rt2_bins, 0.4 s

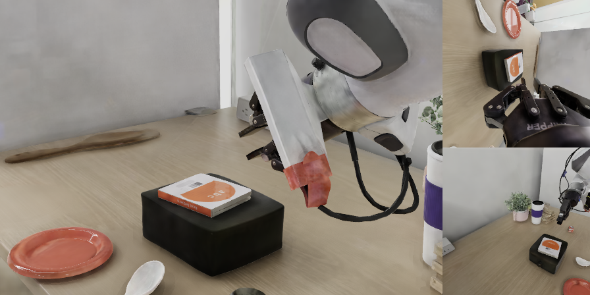R 613 39 173, 0 84 -54, 0 54 84, 26. Camera 103 -537 426, 59 74 -32, 78 -62 0

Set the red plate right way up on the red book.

0 128 129 129 128 128 128 180
